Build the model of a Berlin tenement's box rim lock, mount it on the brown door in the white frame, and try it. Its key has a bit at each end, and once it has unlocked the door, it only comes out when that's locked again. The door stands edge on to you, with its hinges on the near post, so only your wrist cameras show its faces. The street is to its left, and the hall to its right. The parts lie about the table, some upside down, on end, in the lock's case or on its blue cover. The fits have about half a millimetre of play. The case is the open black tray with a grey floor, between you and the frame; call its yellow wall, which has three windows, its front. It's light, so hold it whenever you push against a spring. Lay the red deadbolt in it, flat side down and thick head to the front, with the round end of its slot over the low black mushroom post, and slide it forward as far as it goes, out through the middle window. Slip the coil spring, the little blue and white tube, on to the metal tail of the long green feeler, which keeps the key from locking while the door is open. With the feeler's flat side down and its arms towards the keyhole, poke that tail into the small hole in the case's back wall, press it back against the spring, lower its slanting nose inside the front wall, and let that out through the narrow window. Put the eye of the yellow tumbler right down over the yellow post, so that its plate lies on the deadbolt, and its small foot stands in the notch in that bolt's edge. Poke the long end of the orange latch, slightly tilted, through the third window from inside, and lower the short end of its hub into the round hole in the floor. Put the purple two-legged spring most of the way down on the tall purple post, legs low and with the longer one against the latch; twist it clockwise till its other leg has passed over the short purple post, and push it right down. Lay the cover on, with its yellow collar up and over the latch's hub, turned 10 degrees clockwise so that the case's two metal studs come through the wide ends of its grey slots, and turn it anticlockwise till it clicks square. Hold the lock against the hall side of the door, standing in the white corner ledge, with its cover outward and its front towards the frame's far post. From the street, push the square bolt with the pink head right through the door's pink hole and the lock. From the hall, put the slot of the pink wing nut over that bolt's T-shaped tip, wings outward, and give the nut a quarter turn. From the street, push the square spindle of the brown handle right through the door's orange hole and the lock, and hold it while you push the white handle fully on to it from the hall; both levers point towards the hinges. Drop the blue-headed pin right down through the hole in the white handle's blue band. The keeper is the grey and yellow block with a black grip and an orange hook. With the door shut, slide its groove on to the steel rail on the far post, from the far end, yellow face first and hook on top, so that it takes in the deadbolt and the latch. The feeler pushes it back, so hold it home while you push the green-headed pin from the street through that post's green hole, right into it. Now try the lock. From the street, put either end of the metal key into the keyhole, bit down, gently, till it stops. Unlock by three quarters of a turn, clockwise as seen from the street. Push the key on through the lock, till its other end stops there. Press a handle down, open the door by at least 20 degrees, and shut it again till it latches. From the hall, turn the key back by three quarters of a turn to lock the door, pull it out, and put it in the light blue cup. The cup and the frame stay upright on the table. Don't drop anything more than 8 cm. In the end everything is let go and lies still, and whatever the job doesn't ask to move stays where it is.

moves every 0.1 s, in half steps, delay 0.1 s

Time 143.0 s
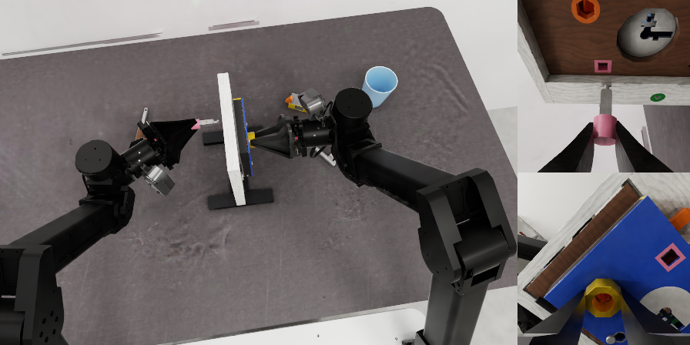C569 R495643318401500489492569572028 L468648330581500559501600499018

L508498506
L492500508
L494500508
L494498508
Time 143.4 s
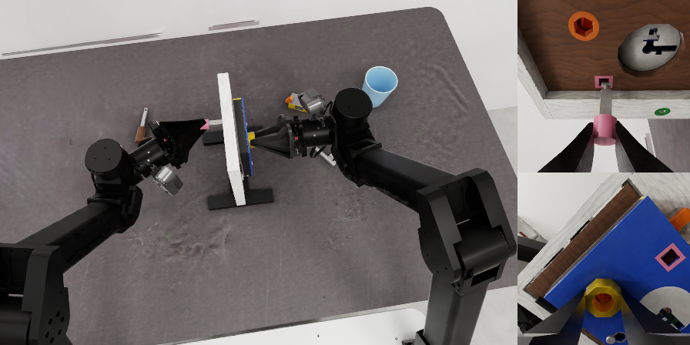C569 R495643318401500489492569572028 L473648330582499558500600502018

L496498507
L495498505
hold
hold
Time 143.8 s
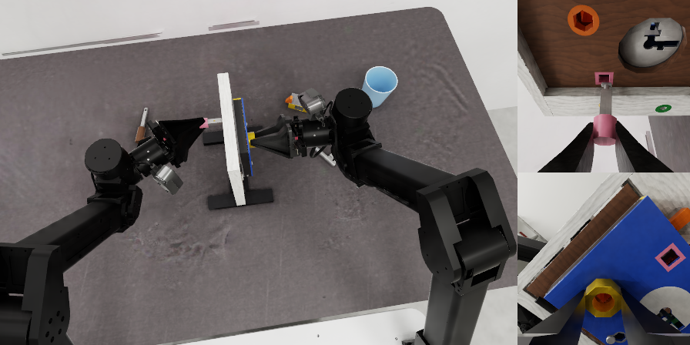C569 R495643318401500489492569572028 L472647330581499559500600502018

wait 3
L500500500497500497490
L502500500496500493490
L508500500497500495490
L513500501
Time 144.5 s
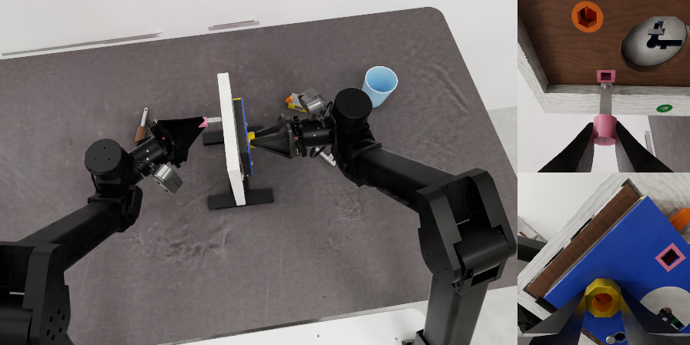C569 R495643318401500489492569572028 L472647331580498559502600500018

L513502501
L515502501
L516502500
L513502501
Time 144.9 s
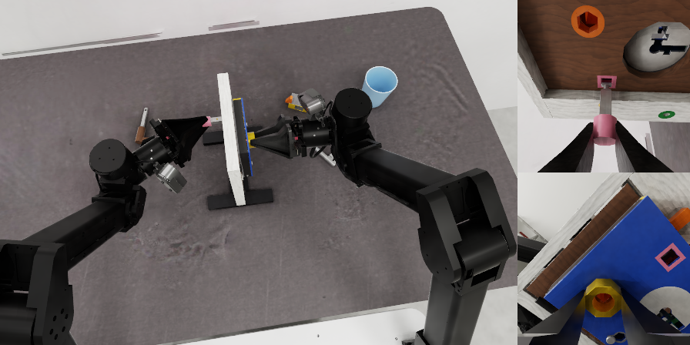C569 R495643318401500489492569572028 L474647331580497559503600500018

L515502501
L516500500
L513502501
L515500501
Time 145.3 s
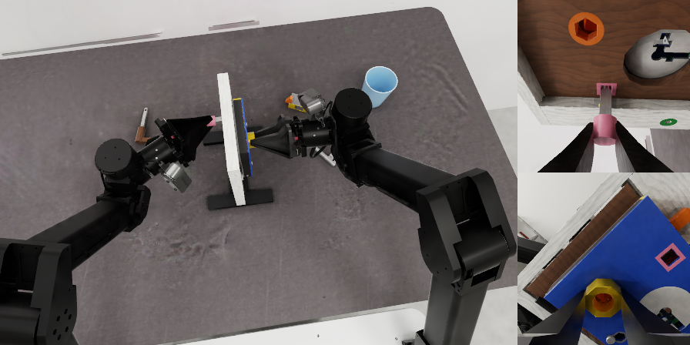C569 R495643318401500489492569572028 L476647331580498560503600500018

L519500502
L519500502
L525500500
L500500500
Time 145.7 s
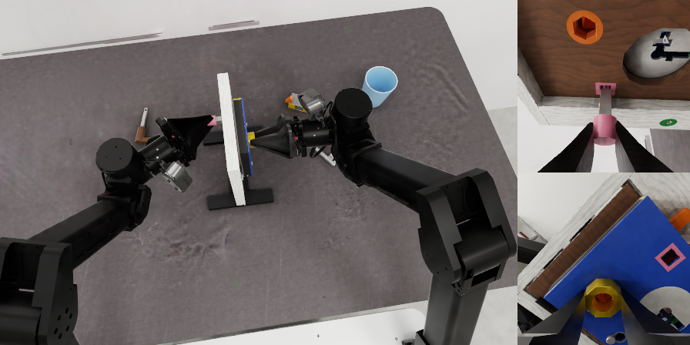C569 R495643318401500489492569572028 L476647332580498560503600500017

L500500500
hold
L504500499
L506500499
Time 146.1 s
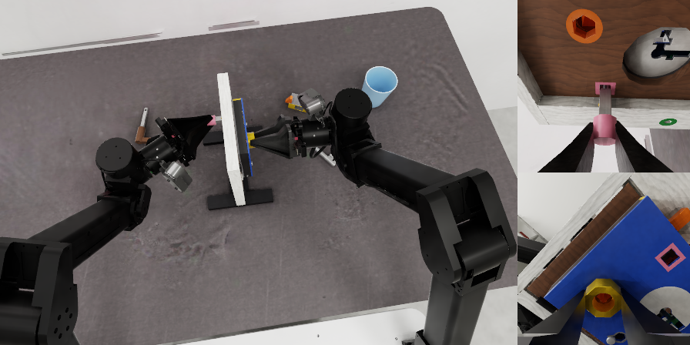C569 R495643318401500489492569572028 L476647332580498560503600500017

L501500496
L497498495500498500490
L492498494
L490500492499498502490
L497498495
L505500497
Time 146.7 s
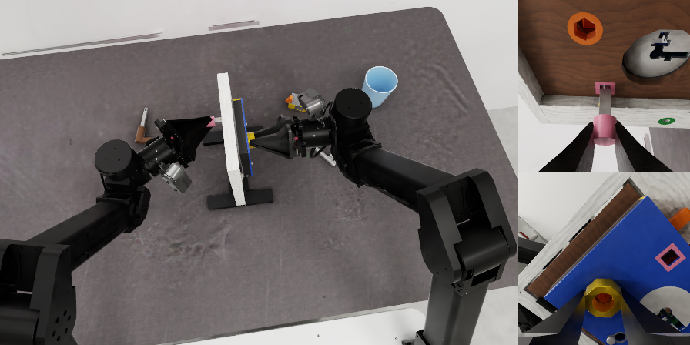C569 R495643318401500489492569572028 L476648331580498560503600500017

L506500499
hold
hold
hold
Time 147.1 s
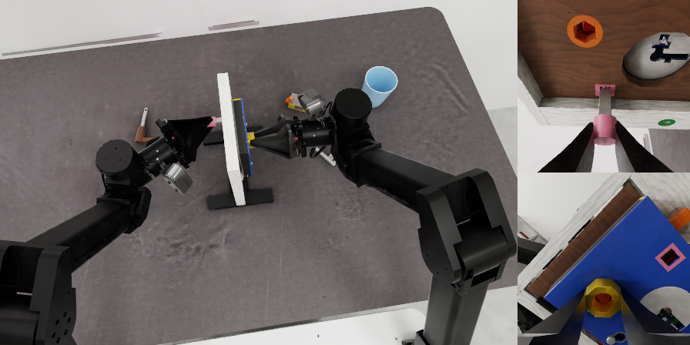C569 R495643318401500489492569572028 L476647331579499561502600499017

hold
R498500500498502500490
R498500500497504503490
hold
hold
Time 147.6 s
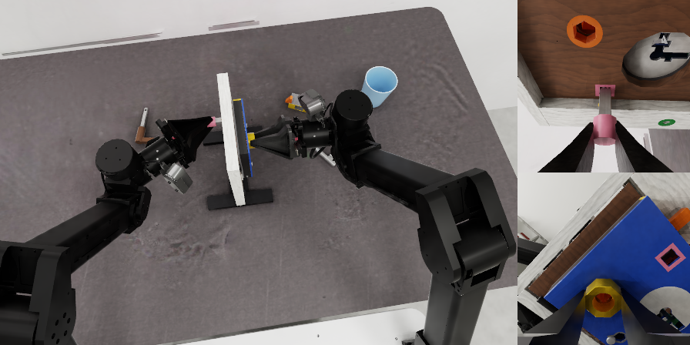C569 R495643318401499489491569572028 L476647331579499561502600499017

R497500503
R497500503
R499500504
R499500504
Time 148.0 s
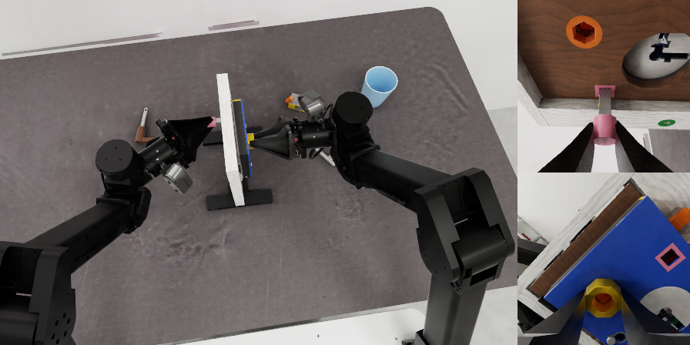C569 R495643317401498489491569572028 L476647331579499561502600499017

R499500504
R499500504
hold
hold
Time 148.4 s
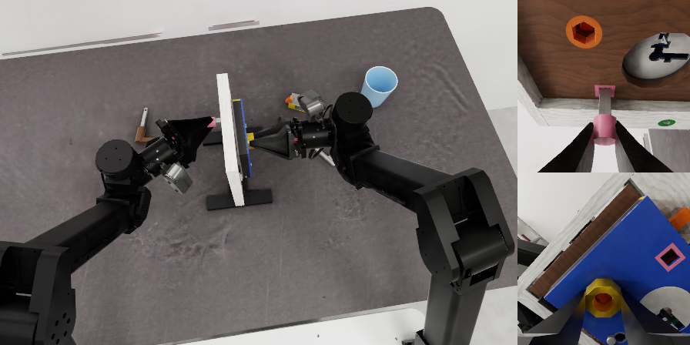C569 R495643317401498490491570571028 L476647331579499561502600499017

hold
R503500503
R503500503
R503500503
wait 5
L500498500496502501490
L502498500492504502490
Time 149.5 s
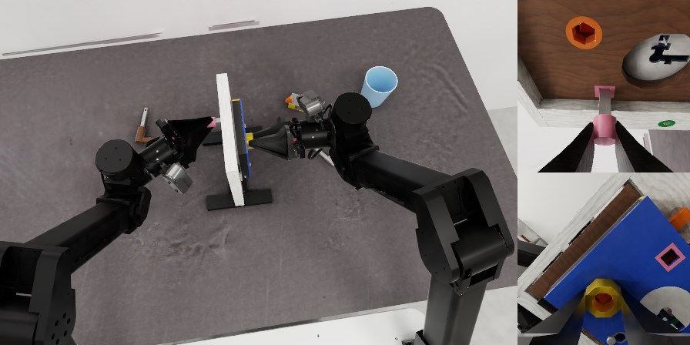C569 R494643318401498490492570571028 L476648331579499561502600499017

L506500501494504501490
L511500501
L513500501
L515498501
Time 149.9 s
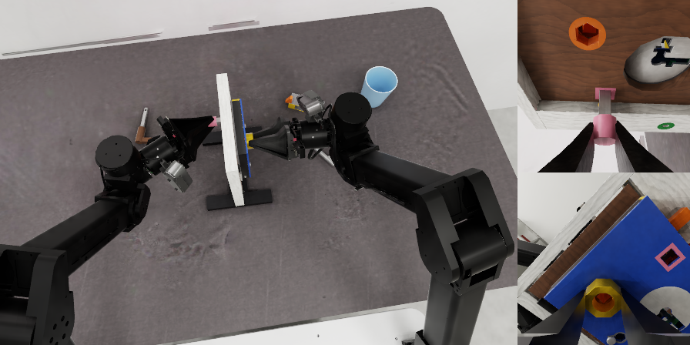C569 R494643318401498490492570571028 L477647331580501560501600496017

L517498502
L515500501
L517498502
L521498503
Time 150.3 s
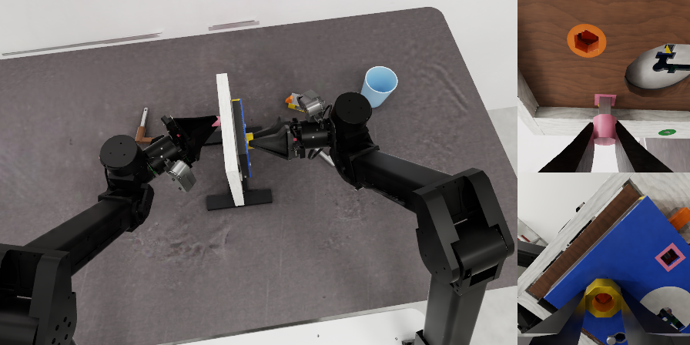C569 R495643318401498490492570571028 L479647331580502560501600496017

L519498502
L521498501
R496500499 L525498502
R496500499 L500500500
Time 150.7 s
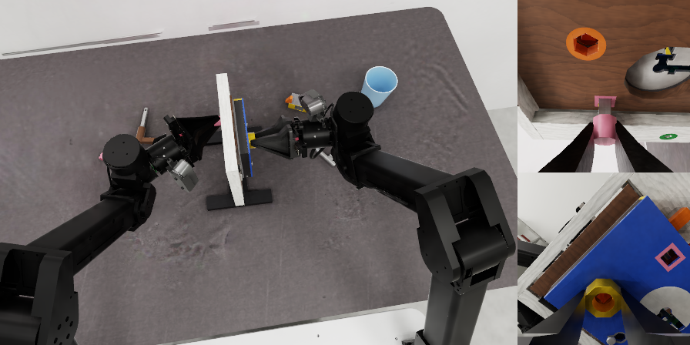C569 R495643318401498490491570571028 L480647331580502560501600496017

R495500497 L500500500500500500490
R497500495
L504500501
L504500499
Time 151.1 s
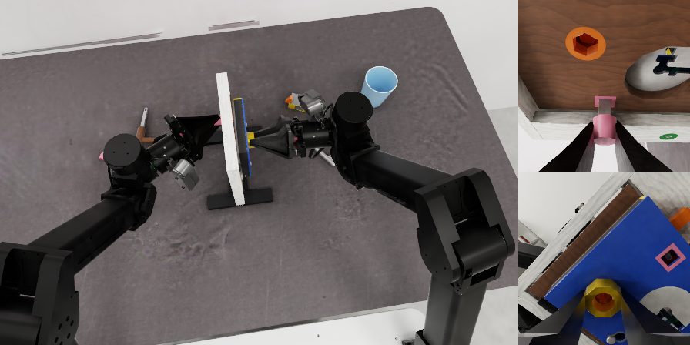C569 R495643318400498491492570571028 L480647332580502560501600496017

L500500498
L495500497496502501490
L491500496
L490500494494502501490
L499500496
L506500499
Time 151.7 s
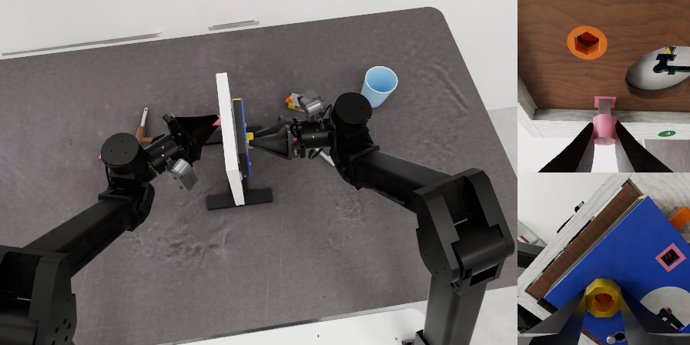C569 R495643318400498491492570571028 L479647332580503561500600494017

L506500499
L504500499
hold
hold
R500500500
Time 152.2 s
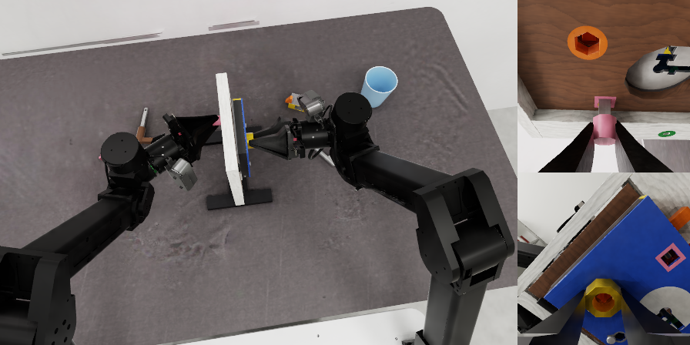C569 R495643318400498491492570571028 L479647332580504560500600494017

hold
hold
hold
hold
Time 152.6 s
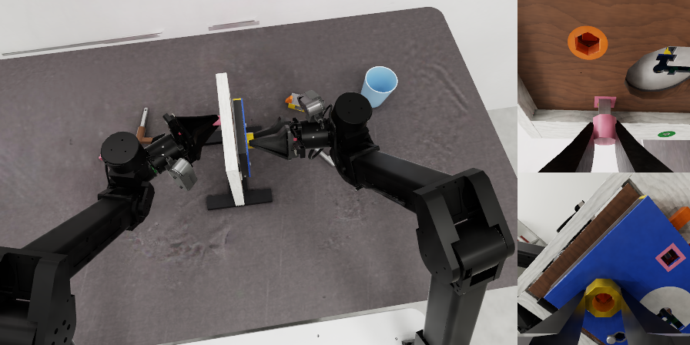C569 R495643318400498491492570571028 L479647332580504560500600493017

hold
L501502498495498497490
L503502497491496498490
L503500497491498498490
L503502497
L503502497
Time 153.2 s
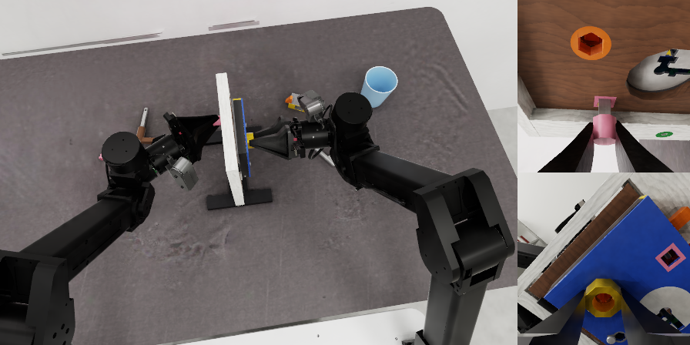C569 R495643318400498491492570571028 L479647332579506562500600490018

L503500497
L503500497
L503500497
L503500497
hold
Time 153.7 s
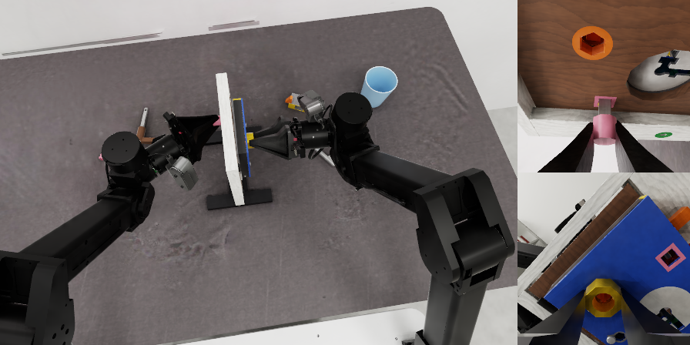C569 R495643318400498491492570571028 L479647332579506562501599489018

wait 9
L503500497
L503500497
L503500497
L503500497
L503500497
L503500497
L503500497
L503500497
L503500497
hold
hold
hold
L508500498
L512500499
L518500500
L523500501
L525500502
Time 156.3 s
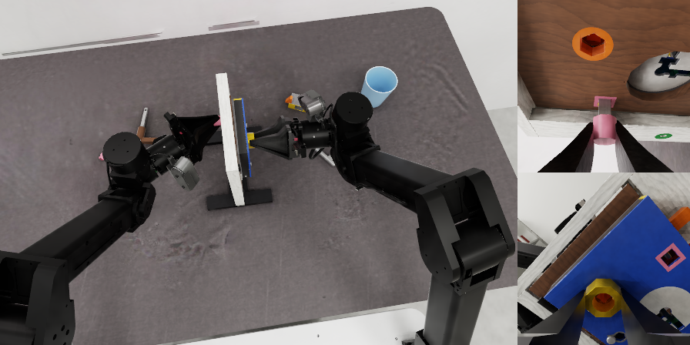C569 R495643318400498490492570571028 L480647332578506562501599489018

R494500499 L527498502
R492500500 L500500500500500500490
R492500500 L500500500
R492500500
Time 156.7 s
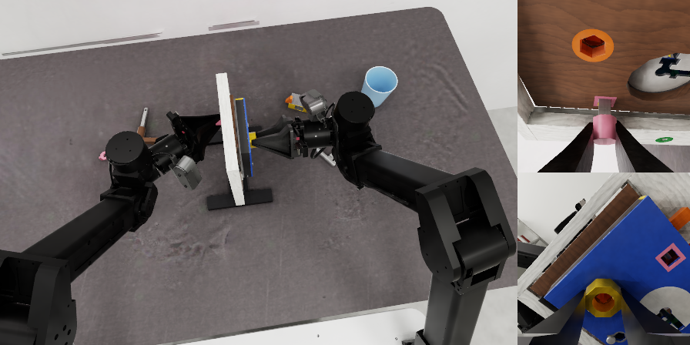C569 R496643318401498490492570571028 L481647332578506562501599488018

R492500500
R492500500
R492500500 L503500497498504500490
R492500500 L505498495499506502490
R494500499 L505500495499506502490
R494500499 L505502497
R494500499 L506502499
R494500499 L506502499
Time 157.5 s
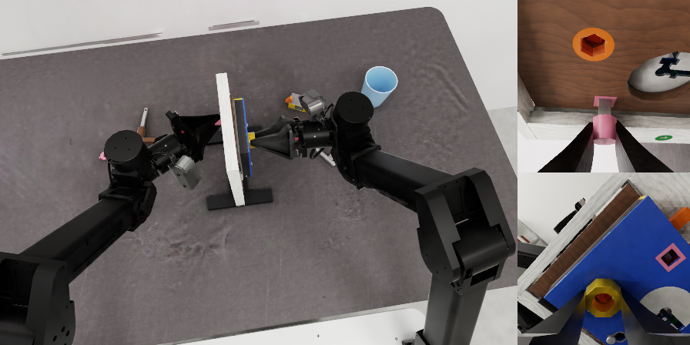C569 R495643318400498490492570571028 L480647332578507562500599488018

R496500499 L506500499
R494500499 L506498501
R494500499 L506498499
R494500499 L505496497
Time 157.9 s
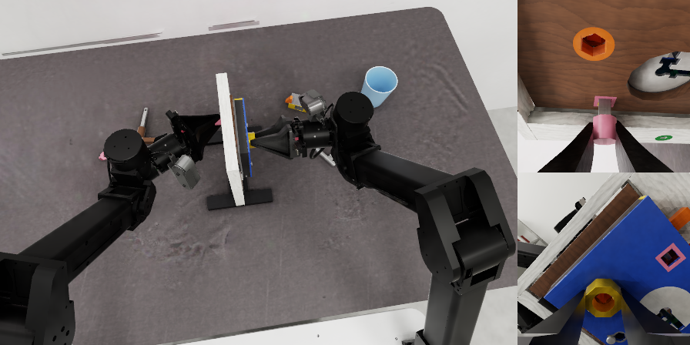C569 R495643318400498490492570571028 L480647332578508561500599487018

R494500499 L507498496
R496500499 L507500494
R496500499 L507502494
R494500499 L507504496
R496500499 L508502498
L508502500
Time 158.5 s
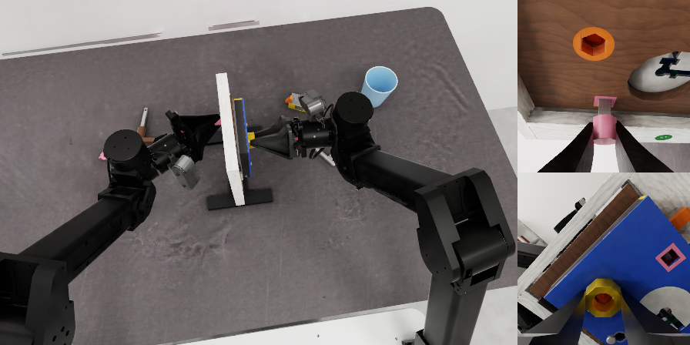C569 R495643318400498490492570571028 L480647332578508562500599487018

L506500501
L507498502
R496500501 L508496500
R496500501 L508494498
R496500499 L512498499
R496500499 L518500498
R496500499 L522500499
R496500499 L527500500
R496500501 L531498501
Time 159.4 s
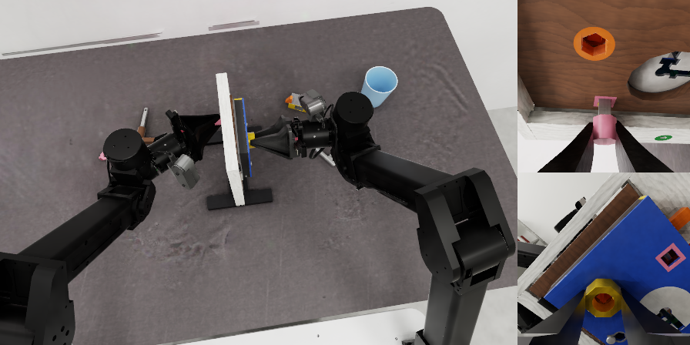C569 R495643318400498490492570571028 L480647332579508561500599487018

R496500499 L535498502
R493500498 L533498498
R491500496 L528500497
R488500495 L526498496
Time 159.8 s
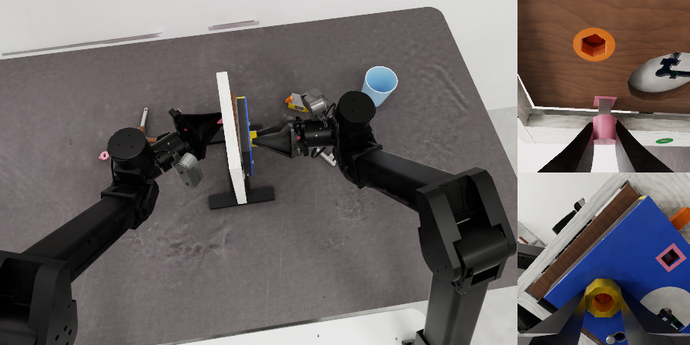C569 R496643319400498491493570571028 L481647333578508562500599487018

R488500495 L526498496
R488500495 L526498496
R488500495 L526498496
R490500494 L526498496
R488500495 L526498496
R488500495 L519500493
R488500495 L511500493
R488500495 L505500495
R488500495 L501500494500504500490
R488500495 L501500494
R490500494 L496500493
R491500496 L492500494
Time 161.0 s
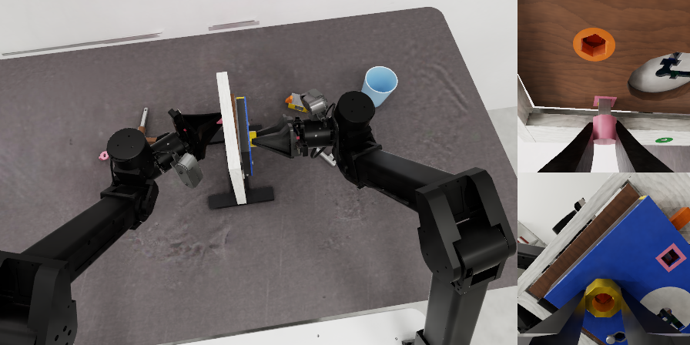C569 R496643319400498491492570571028 L481647333578508562500599487018

R493500496 L492500494
R493500498 L501500496
R496500499 L508500498
R496500499 L508500498
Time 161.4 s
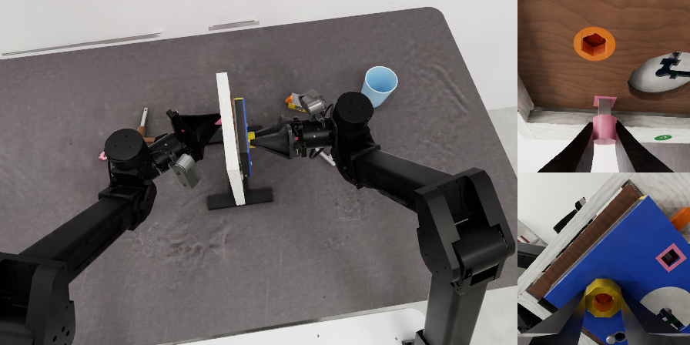C569 R495643318400498491492570571028 L480647332578508562500599487018

R496500499 L506500499
R496500499 L506500499
R496500499 L506500499
R496500499 L506500499
R496500499 L506500499
R496500499 L506500499
R496500499 L506500499
R498500499502502500490 L506500499
R500500500 L506500499
L506500499
L506500499
L506500499
L506500499
L506500499
L506500499
L506500499
L506500499
L503500497500500500490
L503502497
L503502497
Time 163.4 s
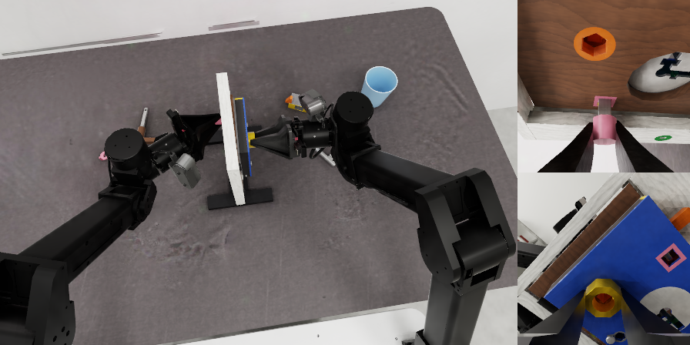C569 R495643318400498491492569571028 L480647332578508562500599487018

L503502497
L503502497
L503502497
L503502497
L503502497
L503502497
hold
L503502497498500500490
L505502497
L503502497
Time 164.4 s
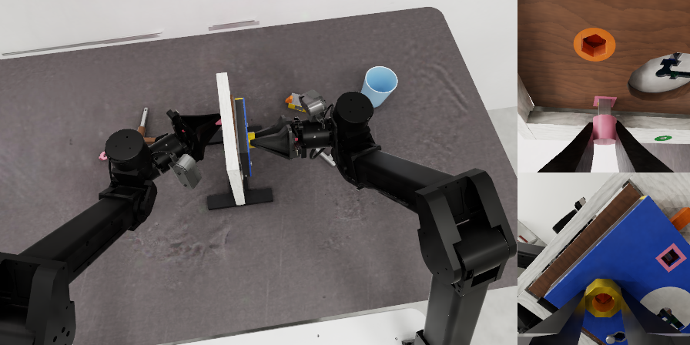C569 R495643318400498491492569572028 L480647332578508562500599487018

L504502499
L504502499
L503502497
L503502497
L503502497
L504502499
L504502499
L510502498
L514502499
L518502500
L523502501
L500500500
L500500500
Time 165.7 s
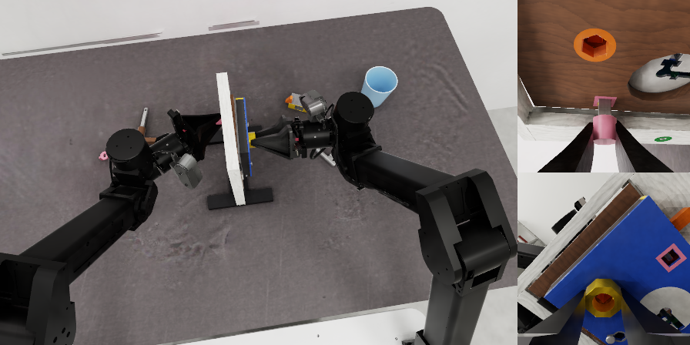C569 R495643318400498491493569572028 L481647332577509563500599486018

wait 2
L498500499
L493500498
L491502496
L486502495498500500490
L493500496
L501500498
hold
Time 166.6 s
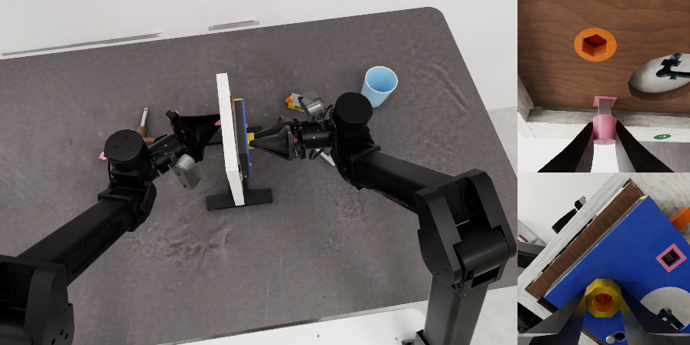C569 R495643318400499491492569572028 L480647332577509563500599486018

hold
hold
hold
R500500500500502500490
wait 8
L504500499
L508500500
L515500501
L518500500
L523500501
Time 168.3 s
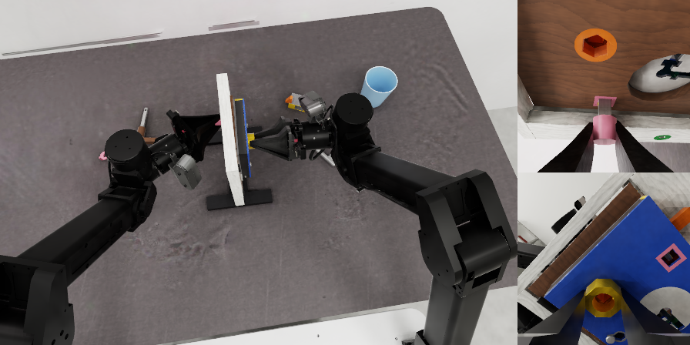C569 R495643318400499492493569572028 L480647332577509563500599486018

L500500500
R496500499 L500500500
R496500499
R496500499
R495500497 L503500497
R495500497 L503500495500504498490
R496500499 L503500495
R496500499 L503502495
R496500499 L503502497
R498500499 L504500499
R498500499 L504500499
R496500499 L504498499
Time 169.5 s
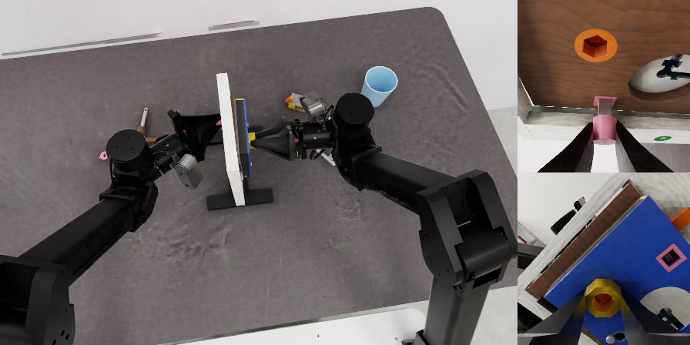C569 R495643318400499492493569572028 L481647332577509563500599485018

R495500497 L503496497
L505496497
L505498495
R496500499 L504498493
R496500499 L505502495
L505502495
L505502497
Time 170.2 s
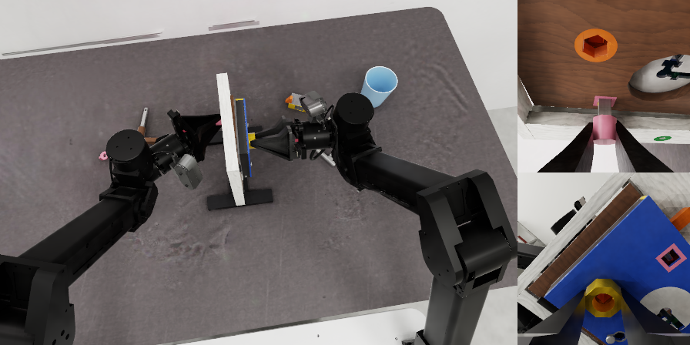C569 R495643318400499492493569572028 L481647332577509563500599485018

L504502501
L504500501
L504498501
L506496499
L505494497
L510498498
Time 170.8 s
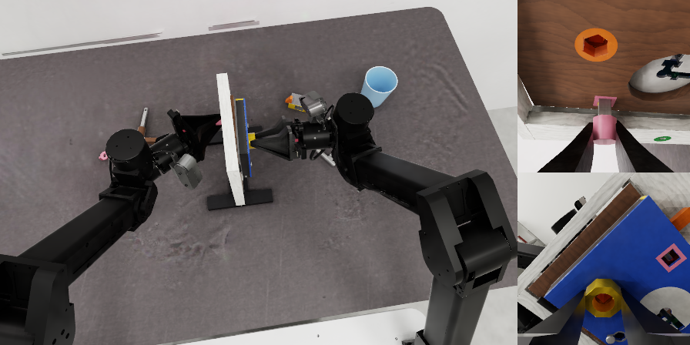C569 R495643318400499492493569572028 L481647332577509563500599485018

L516500498
L520500499
L525498500
L529498501
R495500497 L533498500
R493500496 L529500499
R490500494 L526498496
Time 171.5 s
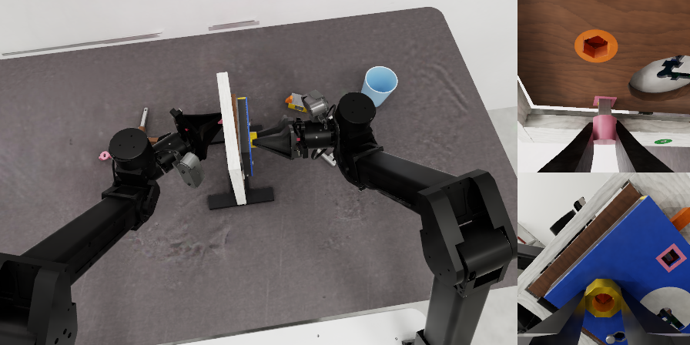C569 R496643318400499492494569572028 L482647333577509563500599485018

R490500492 L524498496
R490500494 L524498496
R490500494 L523498494
R490500492 L523498494
R490500492 L524498496
R490500492 L524500496
R490500492 L519506493498504500490
R490500492 L517514494496504501490
R490500494 L515518492494504501490
R490500492 L515518492494504501490
R490500492 L515524492492504502490
R490500492 L515530492492504502490
R490500492 L515530492492504502490
R490500492 L517528492492504502490
R488500493 L519528493490504502490
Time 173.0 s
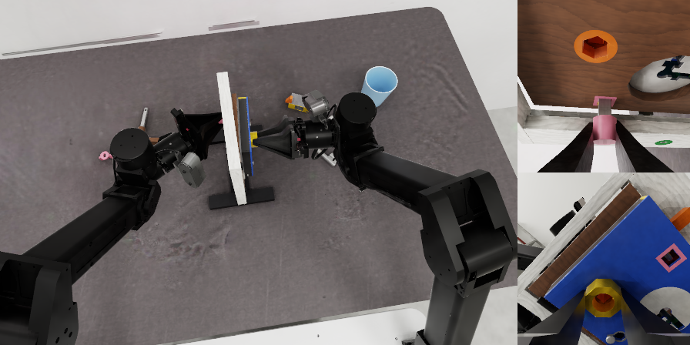C569 R496643318400499493494569572028 L482647333577509564501599485018

R490500492 L521528493490504502490
R490500492 L521528493490504502490
R488500493 L521528493492504502490
R488500493 L521528493492504502490
R490500492 L521528493492504502490
R490500492 L520528491490504502490
R488500493 L520528491490504502490
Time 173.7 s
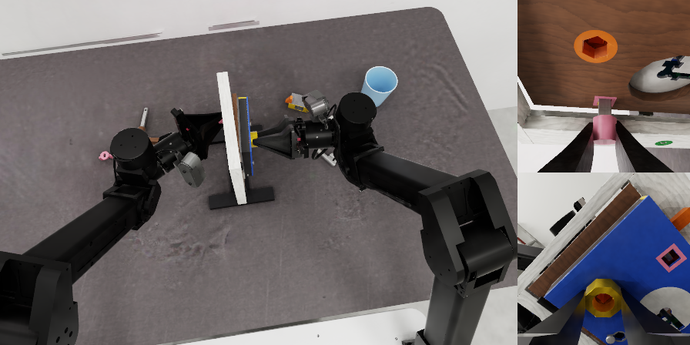C569 R496643318400499493494569572028 L482647333577509563501599485018

R488500493 L521528493490504502490
R488500493 L521528493490504502490
R490500492 L520528491490504502490
R490500492 L510526491490500502490
R488500493 L502526493490498502490
R488500493 L502526493490498502490
R490500492 L498526492490498502490
R490500492 L494526493490496502490
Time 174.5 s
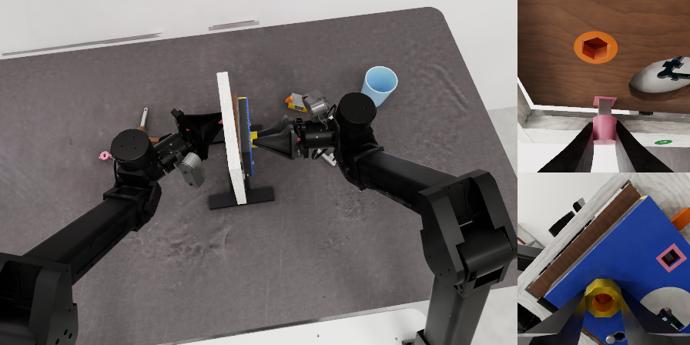C569 R496643318400499493494569572028 L482647333576509565501599485018

R490500494 L493526496490494500490
R493500496 L489526497490494500490
R493500496 L483526498490492500490
R493500498 L484526500488492501490
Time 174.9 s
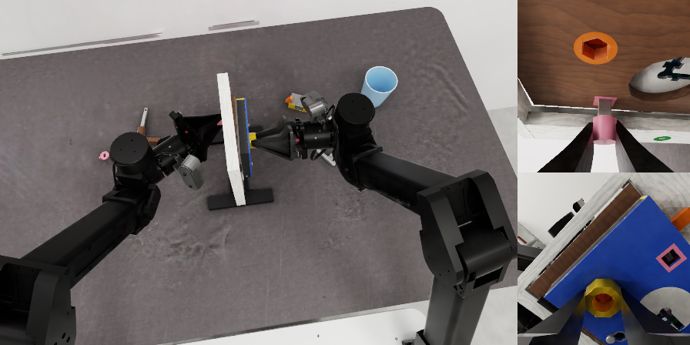C569 R496643318400499492493569572028 L481647332575509566501599485018

R496500499 L486526501488494501490
R496500499 L486526503488494501490
L486526503490494500490
L486526503490494500490
L486526503490494502490
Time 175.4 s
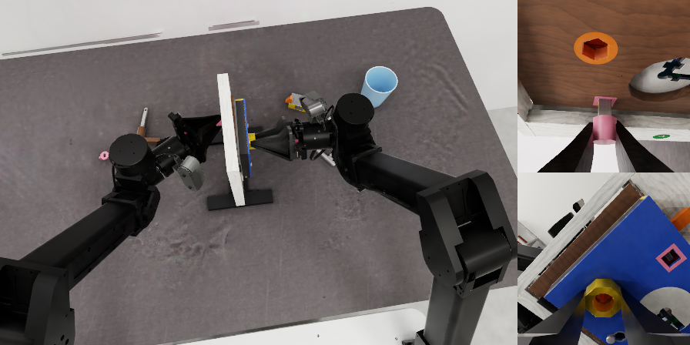C569 R495643317400499492493569572028 L481648332574509566502599485018

L488524503490494502490
L488524503490494502490
L491522504492494502490
L491522504492494502490
